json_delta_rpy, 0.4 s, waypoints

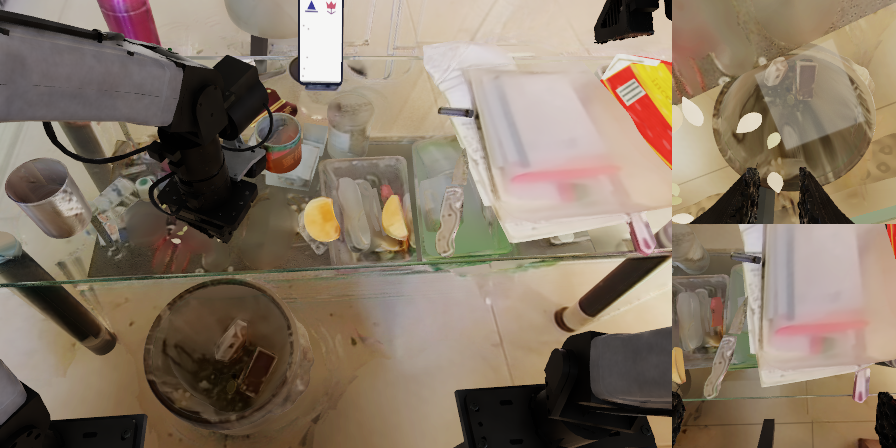R 275 -331 307, 48 -3 -88, -3 -100 1, 94. L 263 103 14, 0 -1 -100, -44 -90 1, 22. Camera -82 0 558, 54 -8 -84, -8 -100 5

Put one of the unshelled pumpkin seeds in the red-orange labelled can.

{"right": {"position": {"x": -0.1, "y": 0.0, "z": 0.1}}, "left": {"position": {"x": -1.7, "y": 0.6, "z": -3.2}, "rotation": {"roll": 0.7, "pitch": -0.1, "yaw": -0.1}, "grip": 0.21}}
